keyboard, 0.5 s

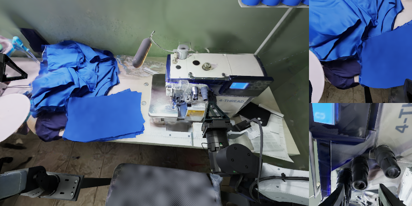R 176 390 204, 5 1 100, 14 99 -1, 37. L -425 257 250, 2 89 45, 100 2 -7, 98. Camera 575, -3 86 50, 100 3 0

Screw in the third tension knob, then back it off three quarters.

R> a1 w12 i1 e2 j12
